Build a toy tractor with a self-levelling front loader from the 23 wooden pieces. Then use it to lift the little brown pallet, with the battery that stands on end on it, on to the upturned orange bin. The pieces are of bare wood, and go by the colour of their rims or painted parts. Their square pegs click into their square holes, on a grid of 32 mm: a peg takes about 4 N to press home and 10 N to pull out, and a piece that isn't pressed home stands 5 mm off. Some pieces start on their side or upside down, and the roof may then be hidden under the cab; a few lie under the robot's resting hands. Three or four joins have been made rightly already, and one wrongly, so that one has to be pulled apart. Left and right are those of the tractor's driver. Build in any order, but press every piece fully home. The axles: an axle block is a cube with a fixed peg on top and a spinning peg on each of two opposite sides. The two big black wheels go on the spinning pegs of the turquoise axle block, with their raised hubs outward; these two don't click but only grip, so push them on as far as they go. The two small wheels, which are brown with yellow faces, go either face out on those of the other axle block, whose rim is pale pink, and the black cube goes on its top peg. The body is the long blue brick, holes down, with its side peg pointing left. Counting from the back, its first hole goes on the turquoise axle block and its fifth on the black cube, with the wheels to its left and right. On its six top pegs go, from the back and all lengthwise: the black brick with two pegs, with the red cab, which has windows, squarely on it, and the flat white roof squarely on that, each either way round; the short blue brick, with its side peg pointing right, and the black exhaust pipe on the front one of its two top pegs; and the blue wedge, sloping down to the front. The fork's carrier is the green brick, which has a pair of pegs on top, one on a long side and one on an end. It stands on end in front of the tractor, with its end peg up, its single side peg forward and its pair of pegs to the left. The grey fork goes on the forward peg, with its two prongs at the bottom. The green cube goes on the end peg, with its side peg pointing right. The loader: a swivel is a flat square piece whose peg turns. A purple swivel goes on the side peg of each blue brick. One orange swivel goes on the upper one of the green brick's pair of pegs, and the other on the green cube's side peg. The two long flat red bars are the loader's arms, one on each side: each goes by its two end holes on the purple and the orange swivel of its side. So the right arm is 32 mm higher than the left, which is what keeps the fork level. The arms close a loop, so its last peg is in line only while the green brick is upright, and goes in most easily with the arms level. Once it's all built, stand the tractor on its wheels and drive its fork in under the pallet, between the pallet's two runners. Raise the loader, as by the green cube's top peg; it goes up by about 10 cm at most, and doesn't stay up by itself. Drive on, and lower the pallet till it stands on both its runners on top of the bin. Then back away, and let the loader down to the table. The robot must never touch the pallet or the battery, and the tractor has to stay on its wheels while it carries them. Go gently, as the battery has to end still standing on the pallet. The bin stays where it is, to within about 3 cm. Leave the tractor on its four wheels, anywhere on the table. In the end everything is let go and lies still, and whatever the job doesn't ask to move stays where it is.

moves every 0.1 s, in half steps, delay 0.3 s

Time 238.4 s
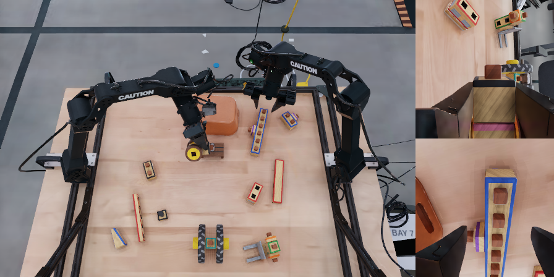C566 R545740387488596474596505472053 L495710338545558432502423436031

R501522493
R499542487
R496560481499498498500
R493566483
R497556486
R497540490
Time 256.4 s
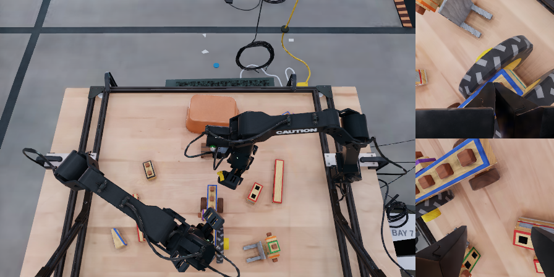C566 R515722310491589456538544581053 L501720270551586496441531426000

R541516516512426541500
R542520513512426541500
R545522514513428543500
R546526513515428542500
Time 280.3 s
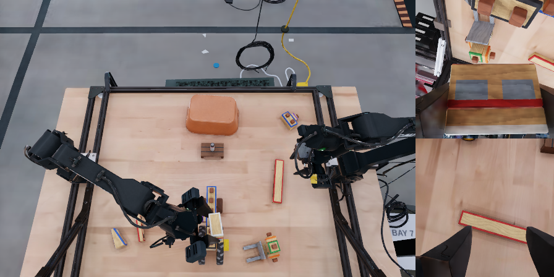C566 R557709317457590490487505599045 L501702270569572492485526595063

L501522502507502501490
L500510500
hold
hold
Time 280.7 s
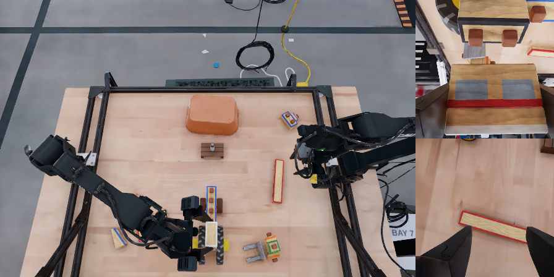C566 R557709317457590490487505599045 L499708268569572500496504600063

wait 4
L500506500
L499512498502502499490
L499516498
L500516500
L498518501
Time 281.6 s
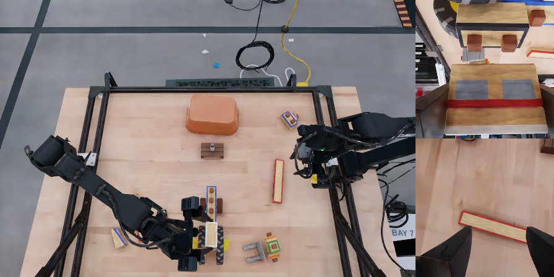C566 R557709317457590490487505599045 L499709268569572501496503600063

L498518501
L500514500
L500512500
L501510502
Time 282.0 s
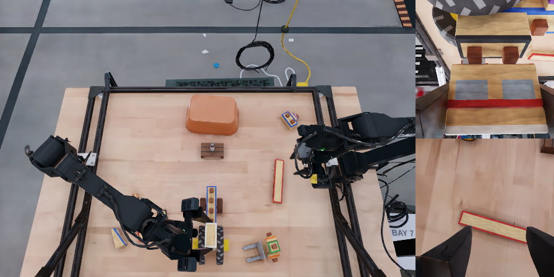C566 R557709317457590490487505599045 L498712268569572500497502600063

L500512500
L500514500
L498516501
L497516502504500502490
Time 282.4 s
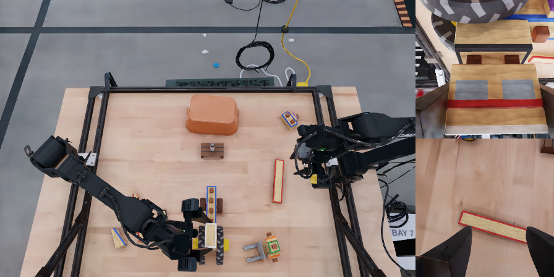C566 R557709317457590490487505599045 L498714268569572500497502600063

L497518502
L498512501
L498514501
L498516501
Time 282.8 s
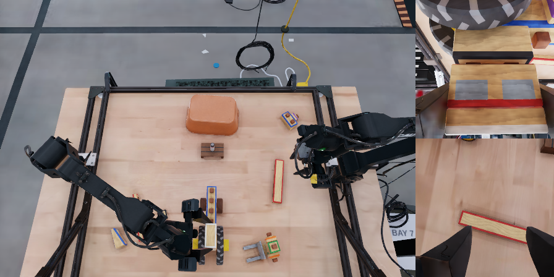C566 R557709317457590490487505599045 L498716268570572501497502600063

L497518502
L497520502501500506490
L497518502501500506490
L495518503
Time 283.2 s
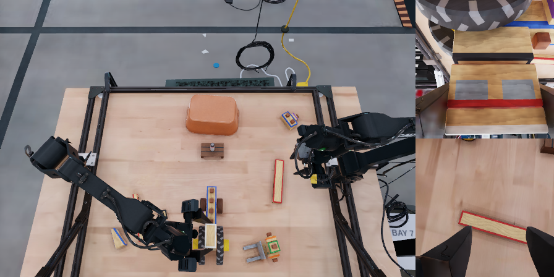C566 R557709317457590490487505599045 L498716268570571501497502600063

L497520502502500503490
L497520502
L497516502
L496514500
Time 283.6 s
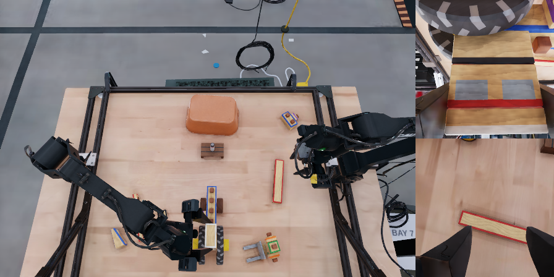C566 R557709317457590490487505599045 L498717268570572501497502600063

L497518502
L497514502
L497516502
L495518503
L497516502
L497516502
L500500500500500500517
L503484498499500494517
L503488498500500496515
L502494499
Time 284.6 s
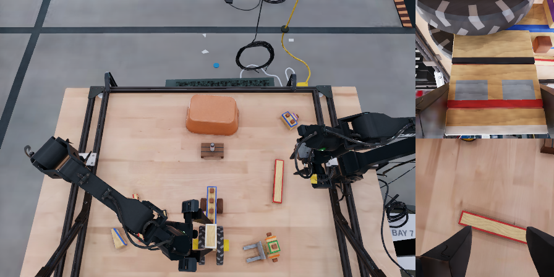C566 R557709317457590490487505599045 L498717268570571501497502600064

L482482501
L466468501
L429456501495500507500
L401456503492500514500
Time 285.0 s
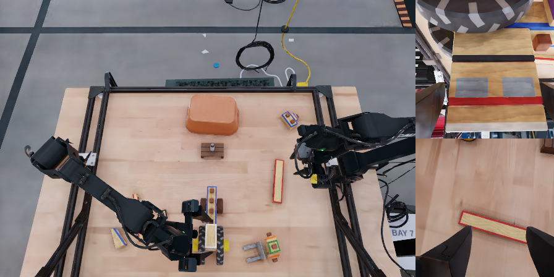C566 R557709317457590490487505599045 L498716268571571501497502600079

L374488500485498527500
L361520498480496539500
L357540498480490550500
L358544500480486555500
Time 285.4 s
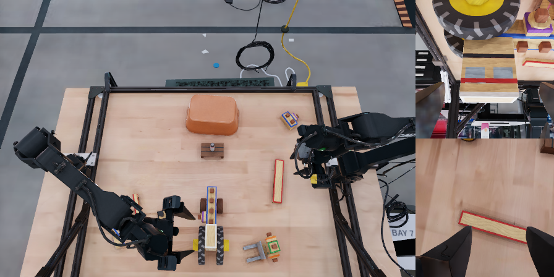C566 R557709317457590490487505599045 L483708268566575499496505600079

L359550502488480555500
L360556504493474557500
L362560500500474553500
L369564503504472548500
